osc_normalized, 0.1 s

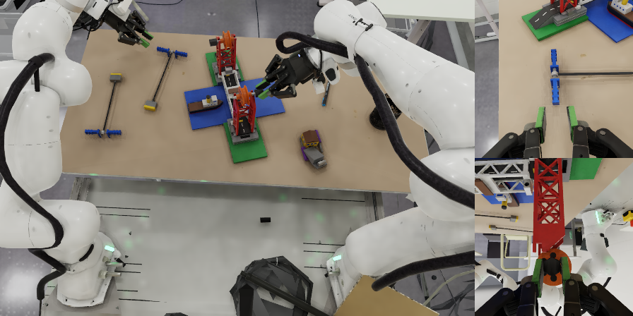R 399 -91 219, -21 73 -65, -96 -28 -1, 20. L 717 304 58, -16 -75 -64, -98 21 0, 27. Camera -224 -27 1051, 44 0 -90, 4 -100 2

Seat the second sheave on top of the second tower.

[0.016, -0.003, -0.008, 0.005, 0.003, -0.001, 1.00, 0.000, 0.000, 0.000, 0.000, 0.000, 0.000, 0.35]
